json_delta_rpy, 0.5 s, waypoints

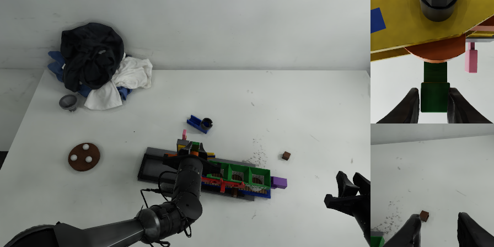R 234 -324 261, 90 -11 -42, -12 -99 1, 26. L 364 -2 165, 89 -15 -42, 17 98 1, 21. Camera 18 25 774, 57 0 -82, 0 -100 0

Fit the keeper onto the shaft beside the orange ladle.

{"right": {"position": {"x": 0.0, "y": 0.0, "z": 0.2}, "rotation": {"roll": 0.0, "pitch": -0.1, "yaw": 0.0}, "grip": 0.25}, "left": {"position": {"x": 1.9, "y": 0.0, "z": -16.2}, "rotation": {"roll": 1.1, "pitch": 3.7, "yaw": 0.2}, "grip": 0.10}}
